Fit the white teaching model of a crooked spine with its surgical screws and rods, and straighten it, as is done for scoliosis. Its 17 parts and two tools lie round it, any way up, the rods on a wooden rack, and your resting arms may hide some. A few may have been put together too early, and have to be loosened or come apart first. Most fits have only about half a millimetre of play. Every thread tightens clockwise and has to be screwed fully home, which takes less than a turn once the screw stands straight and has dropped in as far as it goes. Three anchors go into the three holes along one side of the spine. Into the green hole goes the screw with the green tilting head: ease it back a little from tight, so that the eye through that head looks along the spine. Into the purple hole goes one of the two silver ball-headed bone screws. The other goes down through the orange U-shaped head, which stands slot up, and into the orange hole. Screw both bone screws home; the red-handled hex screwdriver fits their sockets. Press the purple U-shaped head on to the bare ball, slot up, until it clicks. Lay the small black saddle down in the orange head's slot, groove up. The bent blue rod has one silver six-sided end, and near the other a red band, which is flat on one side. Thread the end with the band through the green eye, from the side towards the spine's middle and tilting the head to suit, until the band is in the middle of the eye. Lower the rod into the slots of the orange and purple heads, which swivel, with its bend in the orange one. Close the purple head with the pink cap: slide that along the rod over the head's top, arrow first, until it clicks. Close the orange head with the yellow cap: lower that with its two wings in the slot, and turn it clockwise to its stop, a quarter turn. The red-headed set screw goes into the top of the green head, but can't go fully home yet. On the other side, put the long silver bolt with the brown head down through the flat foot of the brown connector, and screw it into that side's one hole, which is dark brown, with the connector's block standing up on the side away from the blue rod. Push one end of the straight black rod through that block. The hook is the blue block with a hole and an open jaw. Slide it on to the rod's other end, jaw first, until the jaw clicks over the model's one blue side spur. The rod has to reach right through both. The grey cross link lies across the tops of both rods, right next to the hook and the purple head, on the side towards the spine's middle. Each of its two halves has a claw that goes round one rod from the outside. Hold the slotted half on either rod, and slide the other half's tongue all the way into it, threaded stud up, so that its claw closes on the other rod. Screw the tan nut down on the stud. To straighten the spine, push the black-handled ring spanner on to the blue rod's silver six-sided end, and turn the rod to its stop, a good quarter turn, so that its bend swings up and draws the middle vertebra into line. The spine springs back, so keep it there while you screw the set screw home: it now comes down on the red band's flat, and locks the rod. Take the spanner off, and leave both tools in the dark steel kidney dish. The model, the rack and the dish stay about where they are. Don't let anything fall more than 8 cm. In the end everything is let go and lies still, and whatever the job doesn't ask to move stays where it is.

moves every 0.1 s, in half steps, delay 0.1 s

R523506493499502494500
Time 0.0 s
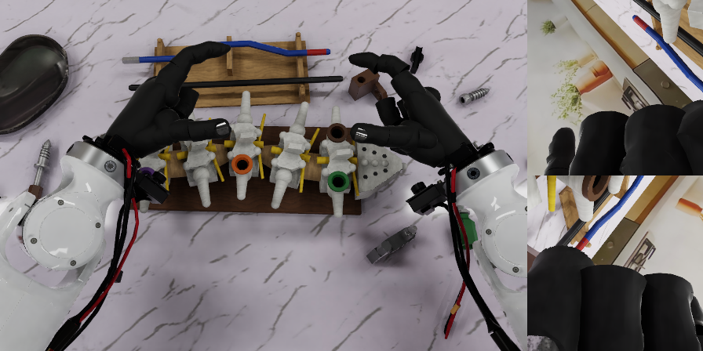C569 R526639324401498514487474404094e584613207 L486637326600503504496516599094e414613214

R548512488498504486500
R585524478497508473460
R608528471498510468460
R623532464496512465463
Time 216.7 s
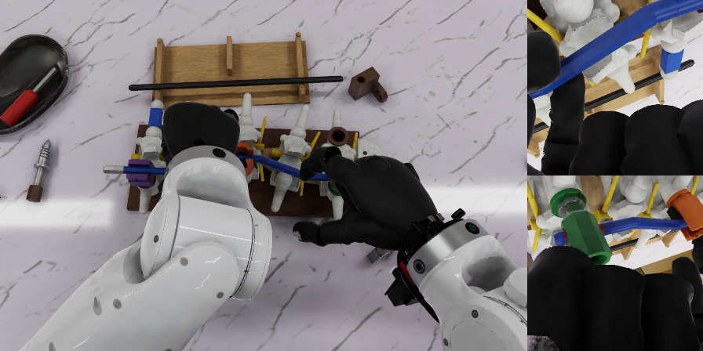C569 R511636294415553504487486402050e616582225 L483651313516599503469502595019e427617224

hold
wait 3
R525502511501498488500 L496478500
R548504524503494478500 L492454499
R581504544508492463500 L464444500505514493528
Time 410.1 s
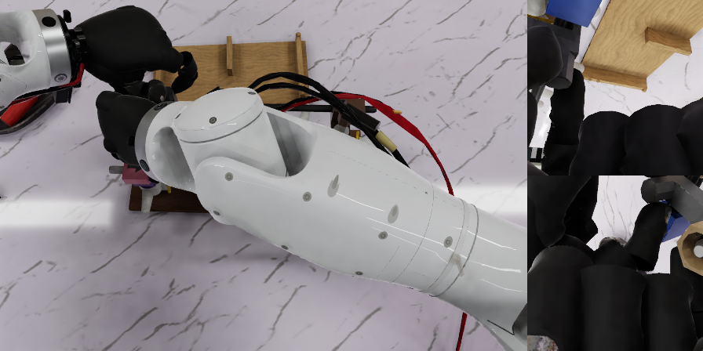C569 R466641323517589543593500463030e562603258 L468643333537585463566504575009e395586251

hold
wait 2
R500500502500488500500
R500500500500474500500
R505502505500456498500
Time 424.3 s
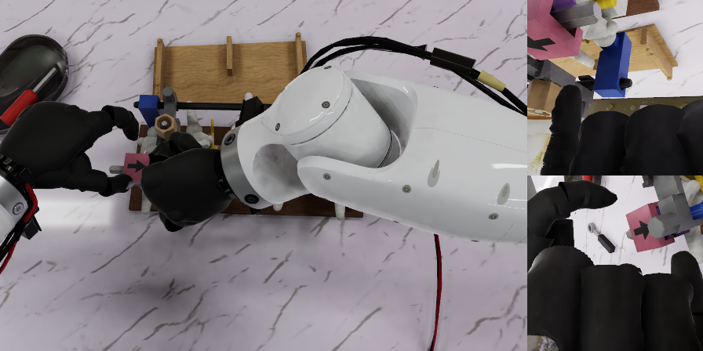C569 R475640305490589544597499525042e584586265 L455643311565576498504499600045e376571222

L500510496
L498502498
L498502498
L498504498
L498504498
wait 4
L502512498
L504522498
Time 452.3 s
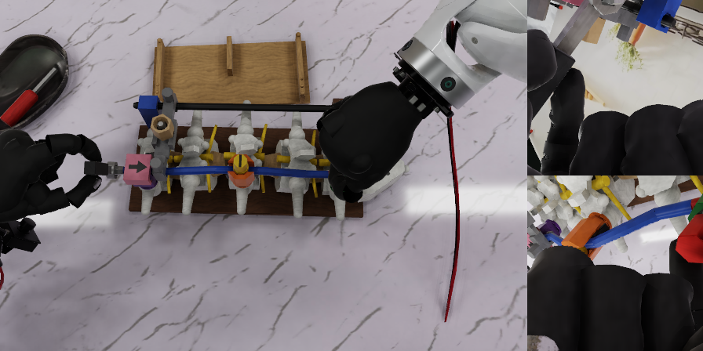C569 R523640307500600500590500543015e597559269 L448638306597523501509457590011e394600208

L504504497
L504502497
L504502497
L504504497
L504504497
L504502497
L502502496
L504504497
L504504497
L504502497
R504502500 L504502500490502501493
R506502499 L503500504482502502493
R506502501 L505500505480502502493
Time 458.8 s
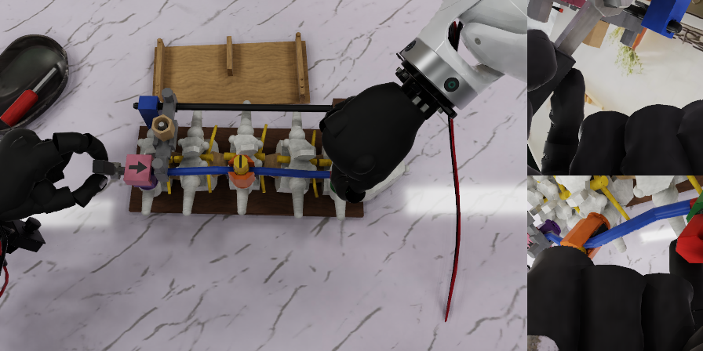C569 R523640307499600500590501543015e597559269 L450638306597522501509458590011e393598209

L502504498e495494505
L502504498
L502504498
L502504498
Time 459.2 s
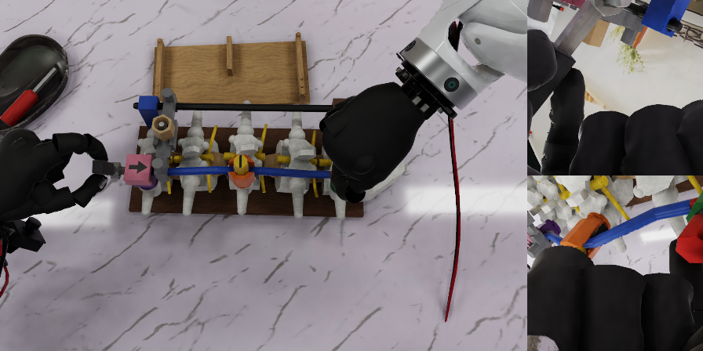C569 R523640307499600500590501543015e597559269 L450638306597523501509458590011e392598209

L502504498
L502504498
L502504498
L502504498
L502504496
L502504496
L502504498
R500500500500516500490 L502504498
R498500500500530500490 L502504496
R498500500502540500490 L502504496
R498500500502544500490 L502504498
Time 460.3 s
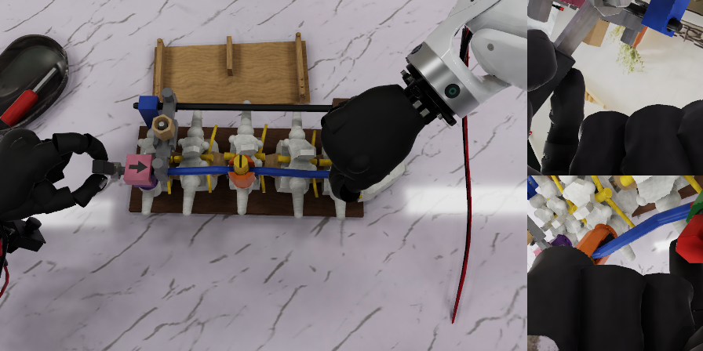C569 R523640307500600500597500526015e602561264 L450638306597523501509458590011e392598209

R498500500502544500490 L502504498
R498500500502544500490 L502504498
R498500500502544500490 L502504498
R498500500502544500490 L502504498
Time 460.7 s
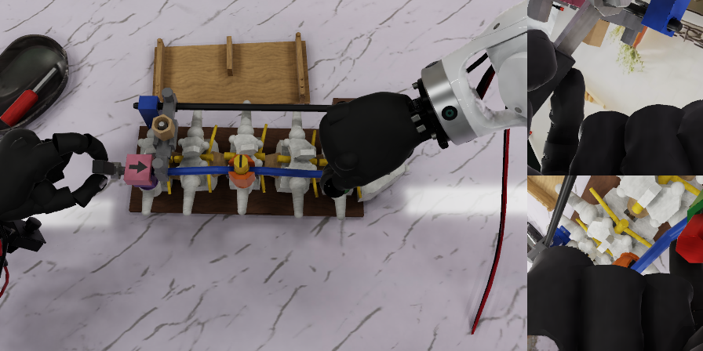C569 R523640307500600501600500493015e609564256 L450638306597523501509458590011e392598209

R498500500500544500490 L502504496
R498502500500544500490 L502504496
R498502502502546500490 L502504498
R498502502502546500490 L502504498
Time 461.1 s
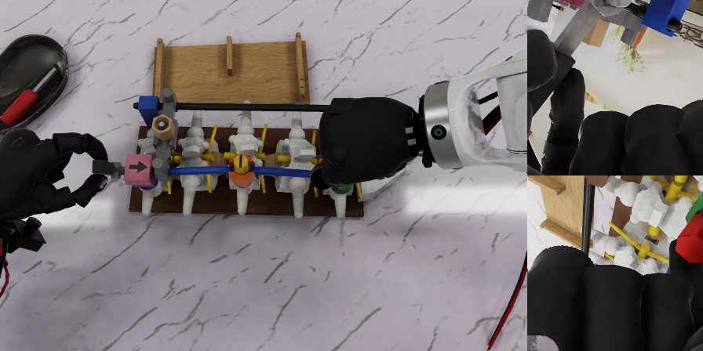C569 R522640307500600501592500461015e613565250 L450638306597523501509458590011e392598209

R500502500500546500490 L502504496
R500502500500546500490 L502504498
R500502500500546500490 L502504498
R500500500500546502490 L502504498
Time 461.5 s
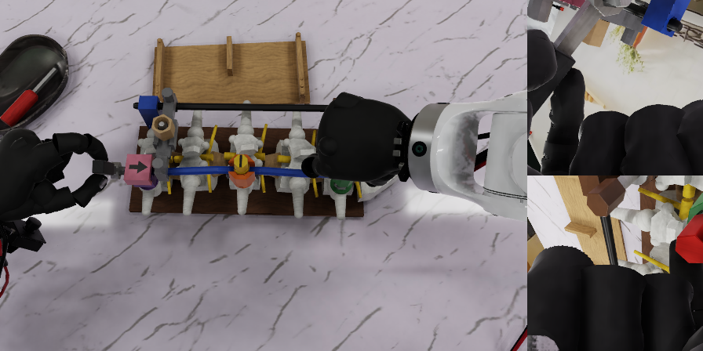C569 R522640308501600501577500437015e614567247 L450638306597523501509458590011e392598209

R498502500498546502490 L502504498
R498502500498546500490 L500504498
R498502500498544500490 L500504498
R500502500500544502490 L502504498
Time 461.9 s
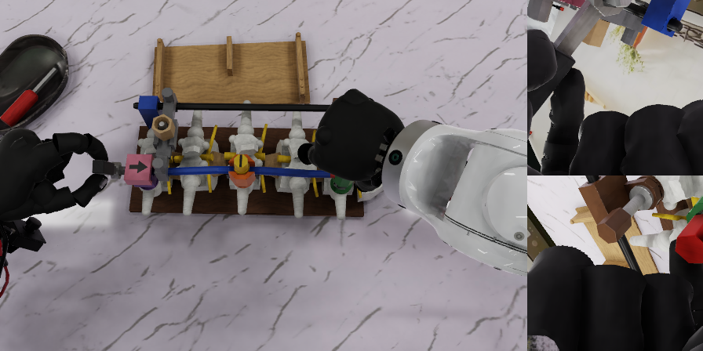C569 R522640308501600501550500413015e612571248 L450638306597523501509458590011e392598210

R500500500500538502490 L502504496
R498500500498532502490 L500504498
R498500500498532502490 L500504498
R498500500500532502490 L502504498
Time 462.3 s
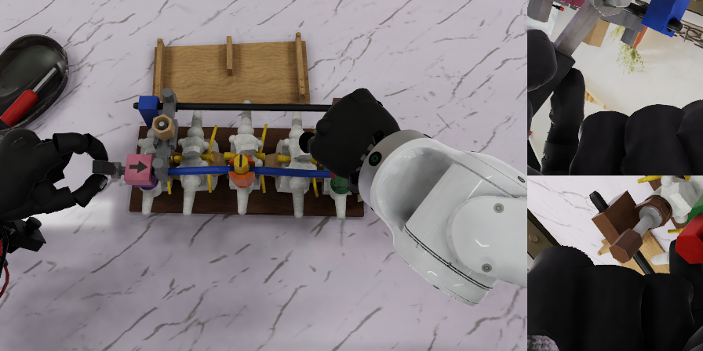C569 R523640308501600501529501404015e609575250 L450638306597523501509458590011e392598210

R498500500500532500490 L502504498
R498500500498532500490 L500504498
R498500502498528502490 L500504498
R498500502500524502490e479524506 L500504498
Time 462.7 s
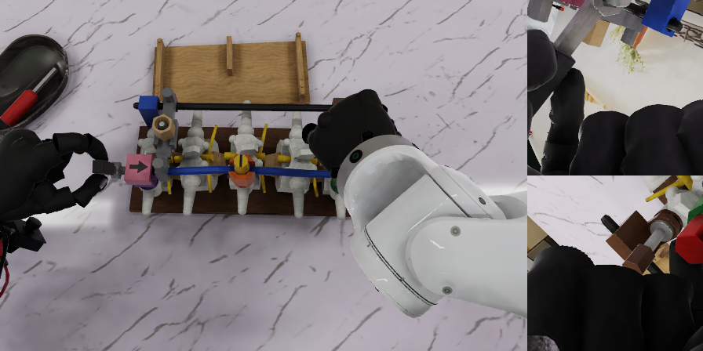C569 R523640309501600501505501400015e604579254 L450638306597523501509458590011e392598210

R498500500500514502490e488520499 L500504496
R498500500498504504490 L500504496
L500504498
L500504498
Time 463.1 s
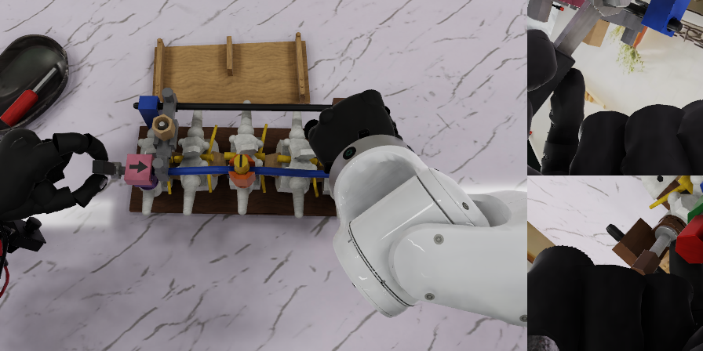C569 R523640309501600500500500400015e602581255 L450638306597523501509458590011e392598210

L500504498
L500504496
L502504496
L502504498
L500504498
L500504496
L500504496
L502504498
L502504498
R498500500500502502518 L500504496
R498500500500502502518 L500504496
R498500500500500500512 L502504498
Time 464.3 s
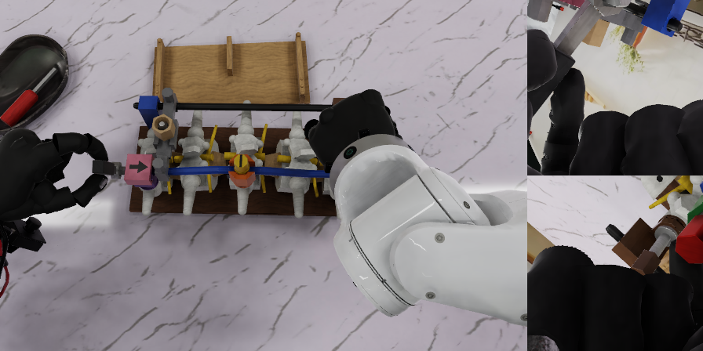C569 R523641309501600500499500400019e602581255 L450638306597523501509458590011e392598210

R492496497 L502504498
R492496497 L500504498
R494498499 L500504498
L502504498
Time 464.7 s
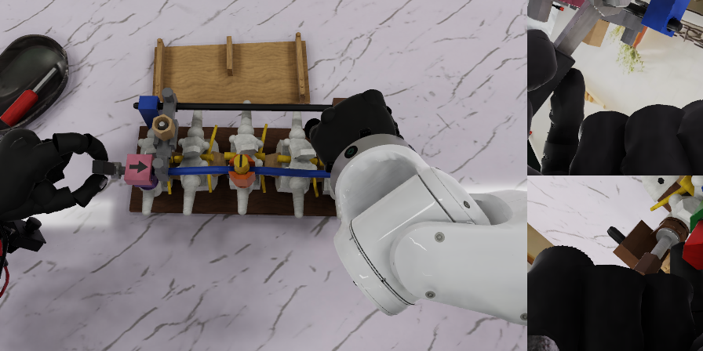C569 R523641309501600500499500400024e602581255 L450638306597523501509458590011e392598210

R498498500500482500500 L502504496
R498500498500466500500 L500504496
R504500498500446500500 L500504498
R502500496500428500500 L502504498
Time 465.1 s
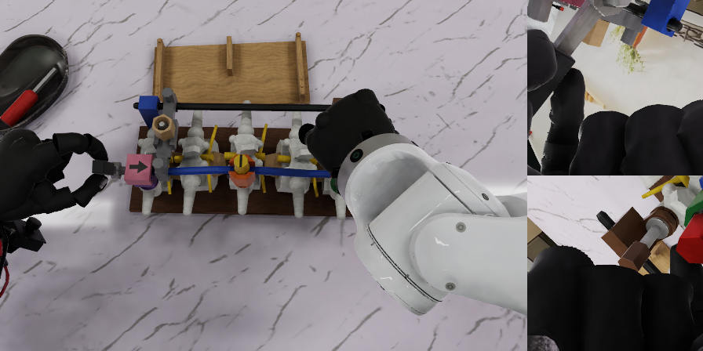C569 R521641308501600500525500403024e607577251 L450638306597523501509458590011e392598210

R510498501502424500500 L502504498
R512498503502424500500 L500504498
R514500504500434498500 L500504496
R513500506500444498500 L502504496
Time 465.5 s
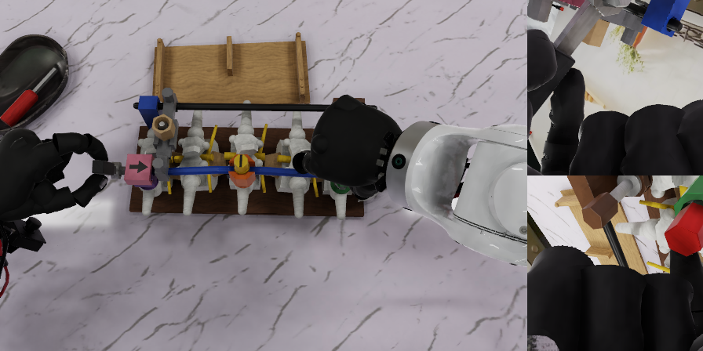C569 R521640306500600501569501427024e614570246 L450638306597523501509458590011e392598210

R509500507500460500500 L502504498
R509502507500472498500 L502502498
R505502505500486498500 L502504498
L502504496
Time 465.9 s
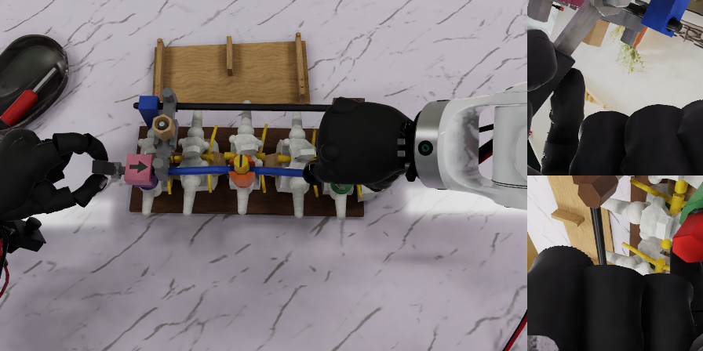C569 R522640307500600501586500449025e614567247 L450638306597523501509458590011e392598210

R500500500500500500473 L500504496
R500500500500500500473 L500504498
R500500500500500500489 L502502498
R500500500500500500489 L502504496
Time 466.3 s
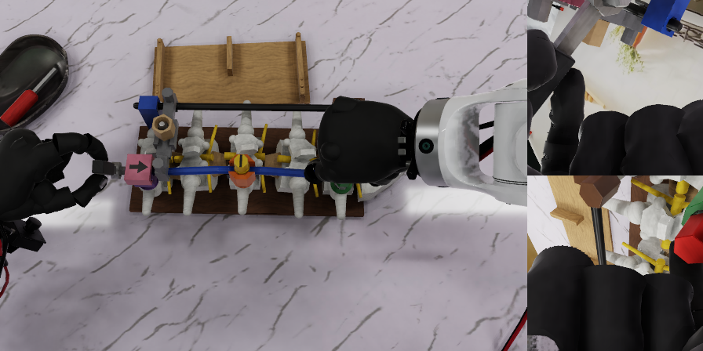C569 R522640307500600501586500449015e614567247 L450638306597523501509458590011e392598210

R500500500500500500489 L502504496
R500500500500516500490 L502504498
R500502502500532500490 L502504498
R500502500500542500490 L502504496
R500502500500546500490 L502502496
R502502500500548500490 L502504498
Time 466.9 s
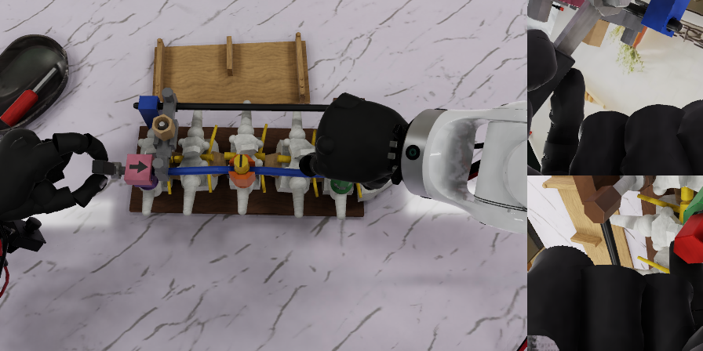C569 R522641308500600501569500428015e614570246 L450638306597523501509458590011e392598210

R502502502500548500490 L502504498
R502502502500546500490 L500504496
R502502502500544500490 L502504496
R504502502500538500490 L502504496
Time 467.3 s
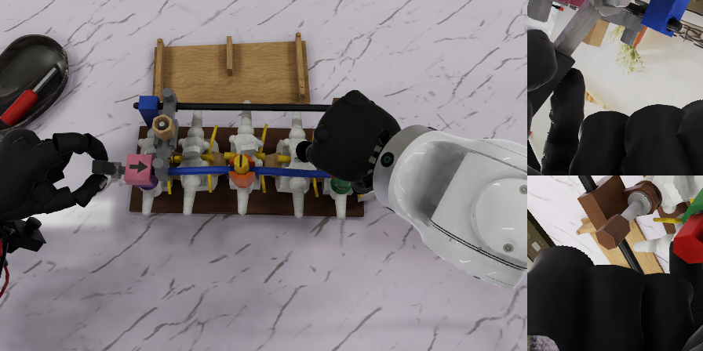C569 R522641308500600501545500411014e611574247 L450638306597523501509458590011e392598209

R504502502500534500490e479530508 L502504496
R506502503500534498490e479530510 L502504496
R506502503500534500490 L502504496
R506502503498534500490 L502504496
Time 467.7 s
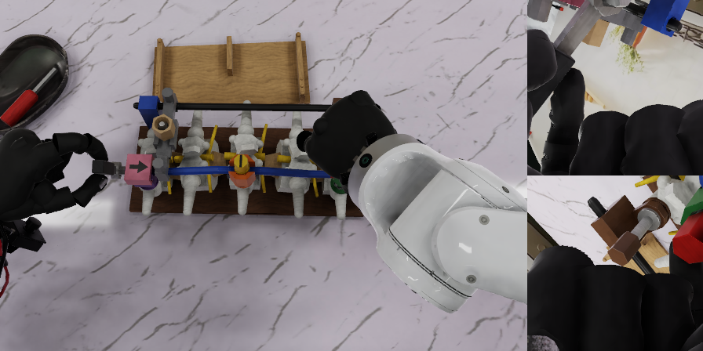C569 R522641308500600501522501403014e607579250 L450638306597523501509458590011e392598209

R506502503498534500491 L502504496
R508502503500532500491 L500504498
R508502503500528498491 L500504498
R508502503498516498492 L500504498
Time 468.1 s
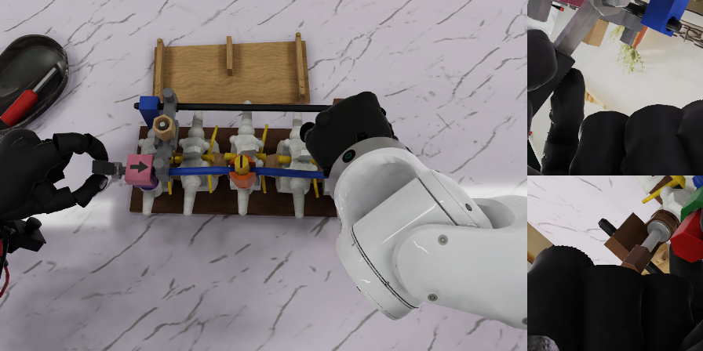C569 R522641308500600501501501400012e602582253 L450638306597523501509458590011e392598210

R508502503498506500492e497512494 L500504498
R508502503e501510490 L500504498
R508502503 L500504498
R508502503 L500504498
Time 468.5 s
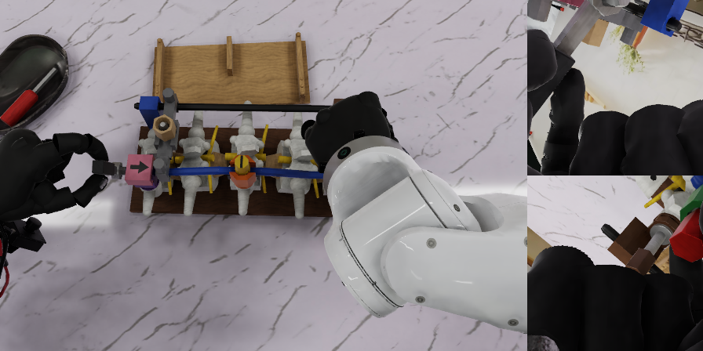C569 R521641308500600500497500400012e600584254 L450638306597523501509458590011e392598210

R508502503 L500504498
R508502503 L500504498
R508502503 L500504498
R506500503 L500504498
R506500503 L500504498
R506502501 L500504498
R506502501 L500504498
R506502503 L500504498
R506500501 L500502500492500501493
R504500500 L502502504484500500493
L502500504482500502493
Re497516490 L502500504484500502493
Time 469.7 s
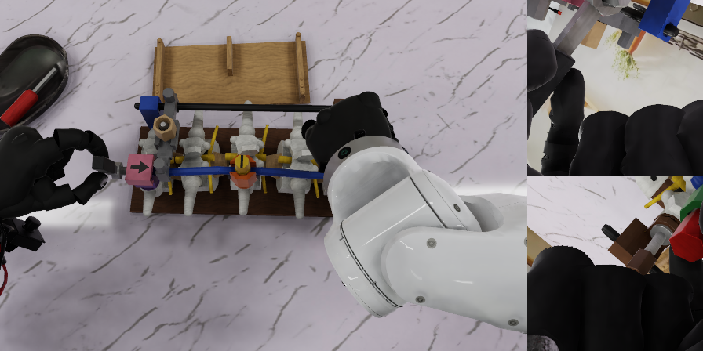C569 R522641308500600500496500400012e600585253 L450638307597522499509466594011e391596209

Re497516490 L500502502492500503493
hold
hold
hold
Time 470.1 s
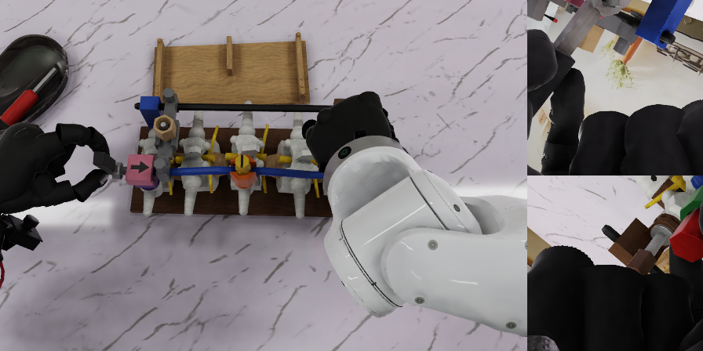C569 R522641308500600500496500400012e600586252 L451637307597523498509469595011e389595209

L500502498498500500532
L500502498498500500532
L500500500500500500520
L497490506
L497490506
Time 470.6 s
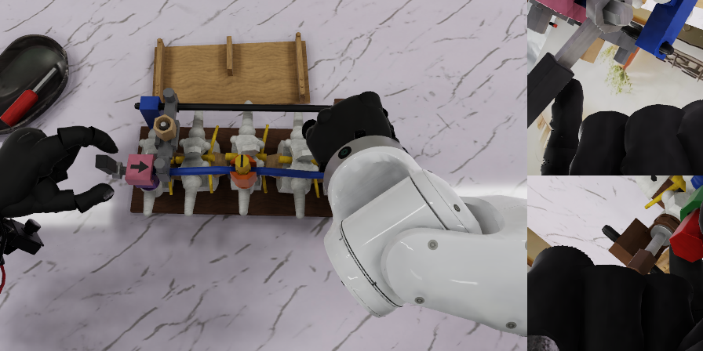C569 R522641308500600500496500400012e600586252 L451639307597524497510471595034e389594209

L498492504
L500494502
L499510506498496504500
L497526510493494507500
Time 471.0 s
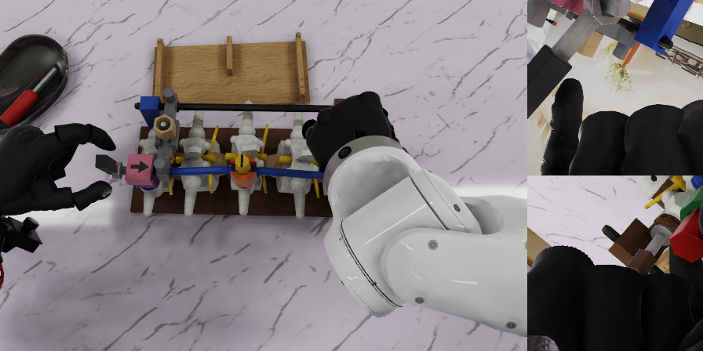C569 R522641308500600500496500400012e600586252 L450639307597524498509471595034e389594209

L497536508491492509500
L497542508489492511500
L498538504491494509500
L498530504493494507500
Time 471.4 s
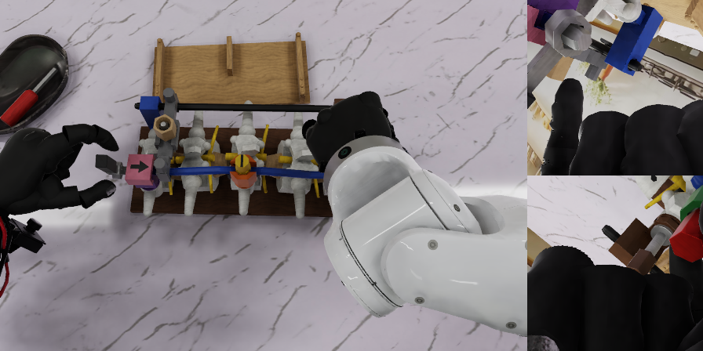C569 R522641308500600500496500400012e600586252 L449645309595531502506477597034e390595209

L500518502496498503500
L502506498
L502504498
L502504498
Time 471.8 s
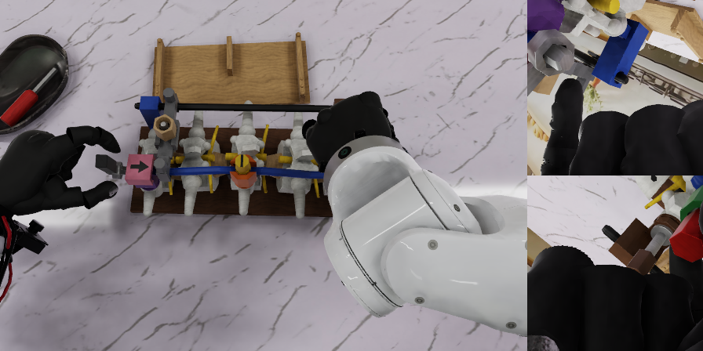C569 R522641308500600500496500400012e600586252 L449648310594533502505479598034e390596209

L502504498
L502504496
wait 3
L502510498506498501500
L506518499512498499500
L506514499506498499500
L500504502
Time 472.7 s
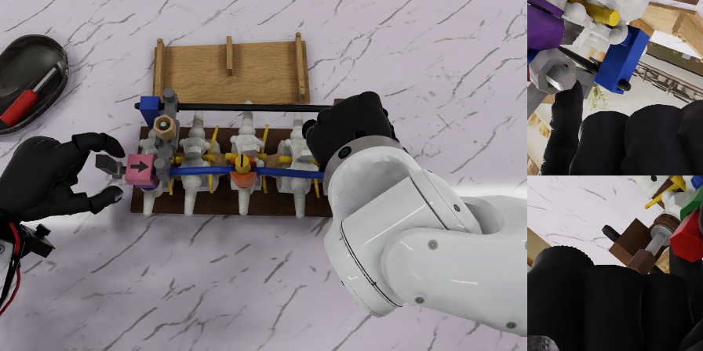C569 R522641308500600500496500400012e600586252 L450650309594533504505475597034e392598209

L498498504502500500471
L498498502502500500471
L498500502500500500489
L498500500500500500492
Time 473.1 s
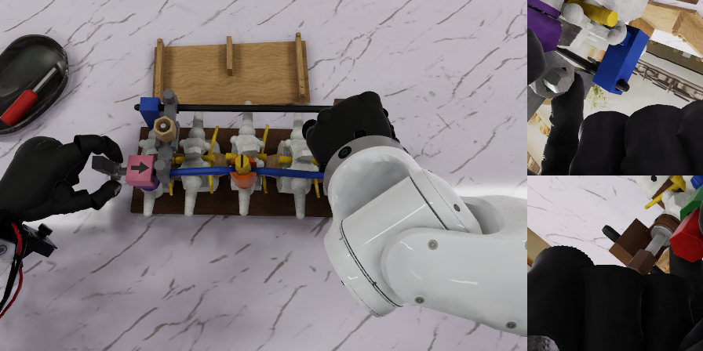C569 R522641308500600500496500400012e600586252 L450650310594533504504474596019e393598210

L500500500500500500493
L500500500500500500493
hold
hold
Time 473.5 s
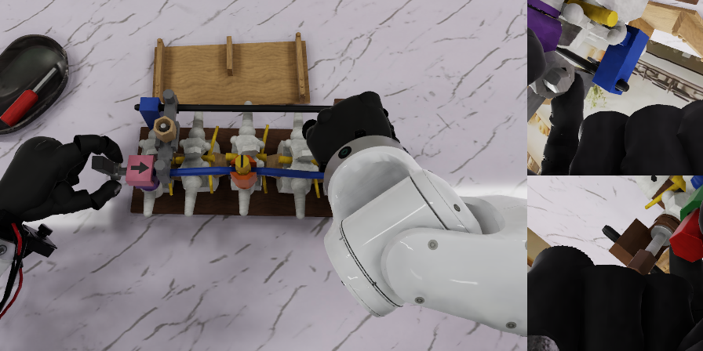C569 R522641308500600500496500400012e600586252 L450650310594533504504474596019e393599210

L500500500
hold
L502500500
L506500501498500496490
L510500501499500494490
L512502499501500492490
L512502499501500492490
L512502499499500494490
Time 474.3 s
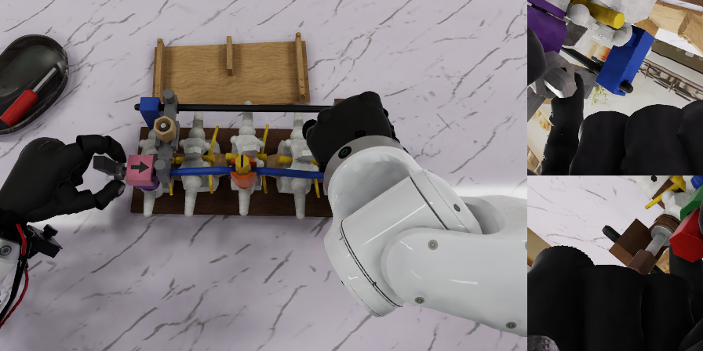C569 R522641308500600500496500400012e600586252 L452650310596528505503474596019e394600210

L508500499
L504500500
L504502500
hold
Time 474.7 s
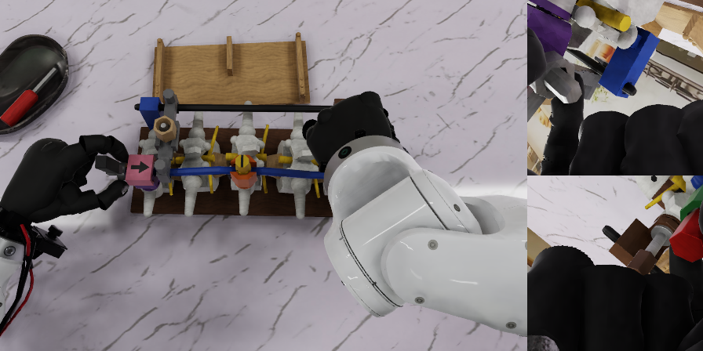C569 R522641308500600500496500400012e600586252 L453650310596526505503474597019e395600210

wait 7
L502500498
L504500497
L504500498
hold
hold
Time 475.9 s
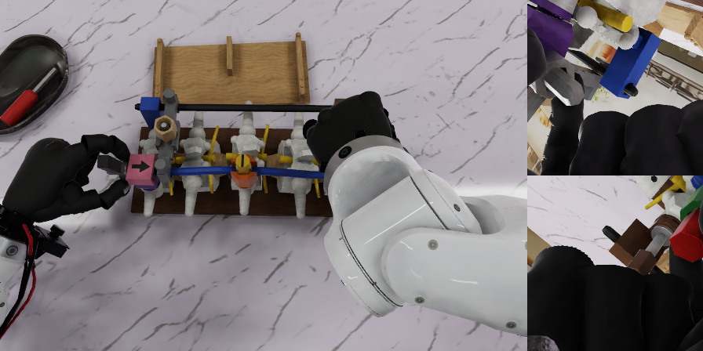C569 R522641308500600500496500400012e600586252 L453650310596527505502474597019e395601210

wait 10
L494500499
L486500498
L478500499
L473500503
L479500504
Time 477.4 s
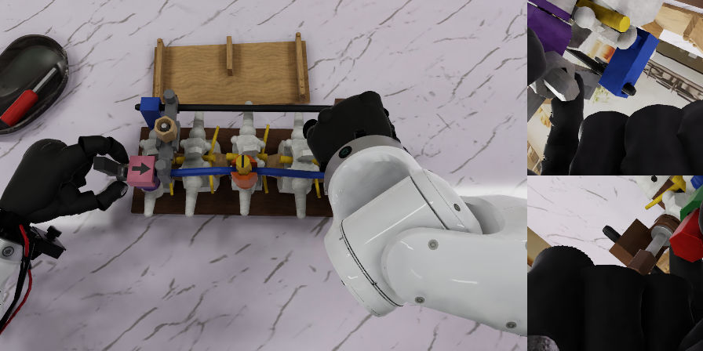C569 R522641308500600500496500400012e600586252 L452650309596526504503475597019e395600210

L486500502
L490500503
L490500503
L492500503
L492500503
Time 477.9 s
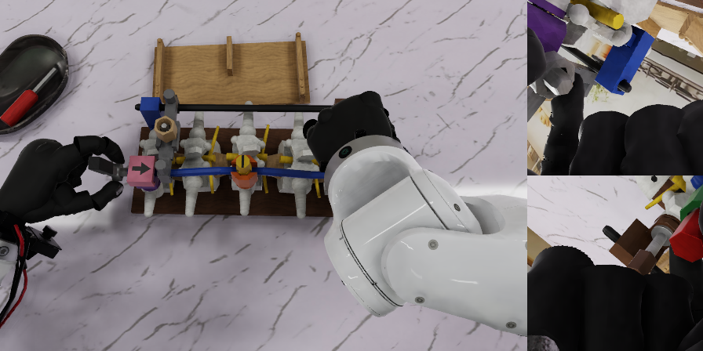C569 R522641308500600500496500400012e600586252 L451650309596526504503475597019e394600210

L494500503
L494500501
L496500502
hold
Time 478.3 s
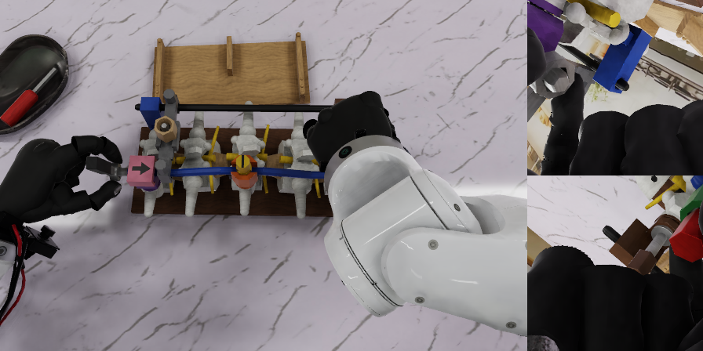C569 R522641308500600500496500400012e600586252 L450650309596526504503474597019e394600210

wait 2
L490500503
L480500502
L473500503
L473500503
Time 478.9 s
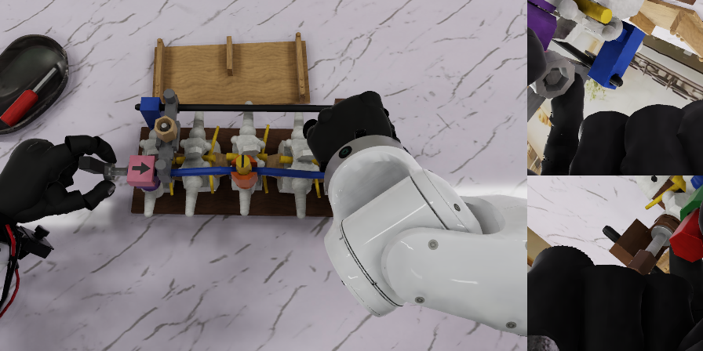C569 R522641308500600500496500400012e600586252 L447651310596527504503475597019e394599211

L478496501
L479490504
L489490505
L500490504
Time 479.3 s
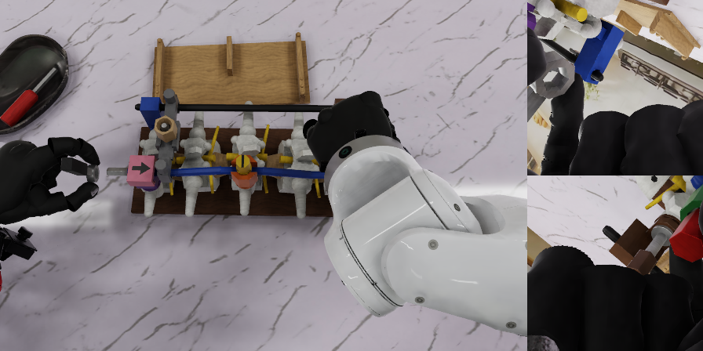C569 R522641308500600500496500400012e600586252 L441652310596528505502476597019e393598211

L506490501
L506490501
L506490501
L506492501
L504494500
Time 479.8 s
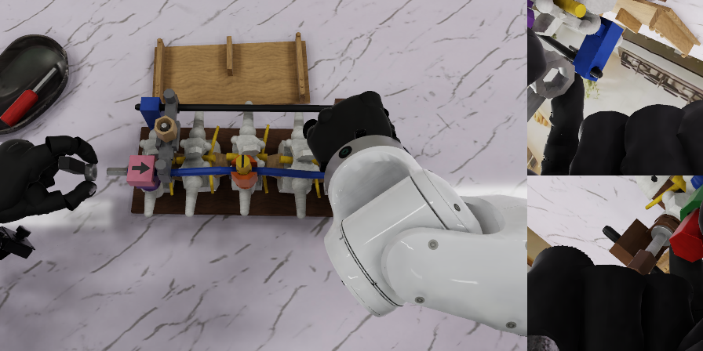C569 R522641308500600500496500400012e600586252 L442651310596527504503475597019e393598211

hold
hold
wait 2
R500502500500500500521 L477500507499498508490
R500502500500500500521 L456502515496496516490
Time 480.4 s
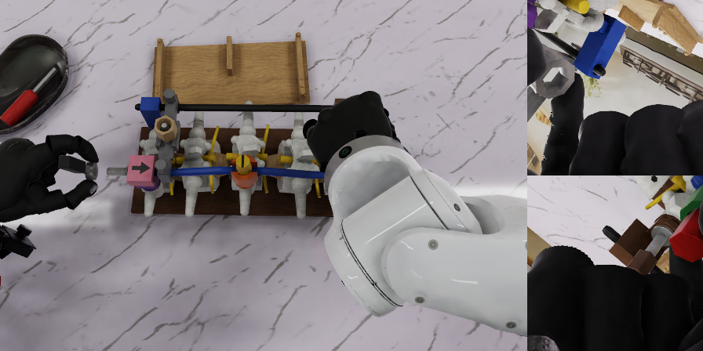C569 R522641308500600500496500400012e600586252 L442650310596527504503475597019e392597211

R500500500500500500514 L439506537489488539490
R490498497 L436508551483482558490
R490498497e495516491 L437498555482482564490
R492498497e495518487 L441498553482482566490
